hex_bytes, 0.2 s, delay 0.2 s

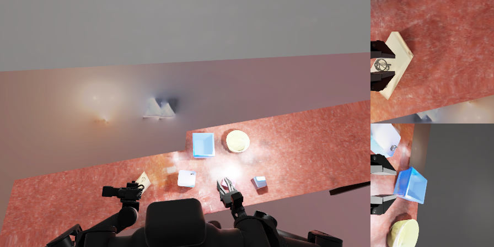R 179 1176 245, -33 31 89, 94 0 35, 33. L -271 1247 225, -11 95 30, 8 -29 95, 22. Camera 1344, 0 90 43, 100 0 0

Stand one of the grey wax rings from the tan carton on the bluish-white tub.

800800800800800800AE97028887806CE8C2923D44
